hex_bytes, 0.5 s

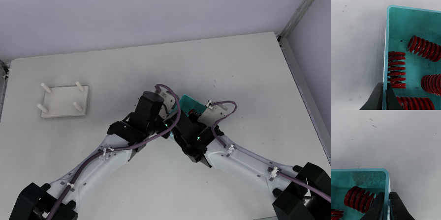R 132 702 277, 33 65 68, 82 15 -55, 4. L 9 699 283, 44 75 50, 83 -13 -54, 4. Camera 761, 0 92 40, 100 0 0

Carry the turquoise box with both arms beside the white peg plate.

AEE70C5BB83A83180FFFFA5883F59981383E7FAFFF
